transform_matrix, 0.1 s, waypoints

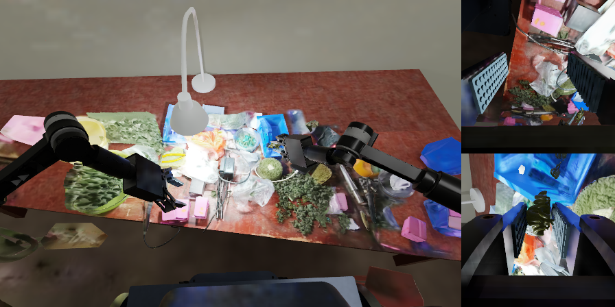R 572 -177 164, 61 29 -74, -69 -27 -67, 24. L 348 161 254, 8 -41 -91, 98 18 1, 60. Camera 65 18 946, 52 -2 -85, -4 -100 0
right matrix: 0.394 -0.687 0.610 0.572 -0.918 -0.271 0.288 -0.177 -0.032 -0.674 -0.738 0.164; gripper: 0.024
left matrix: -0.159 0.984 0.079 0.348 0.895 0.177 -0.409 0.161 -0.416 0.006 -0.909 0.254; gripper: 0.060

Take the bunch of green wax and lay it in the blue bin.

right matrix: 0.151 -0.733 0.663 0.615 -0.988 -0.109 0.105 -0.190 -0.005 -0.671 -0.741 0.151; gripper: 0.000
left matrix: -0.159 0.984 0.074 0.348 0.894 0.176 -0.412 0.161 -0.418 0.001 -0.908 0.254
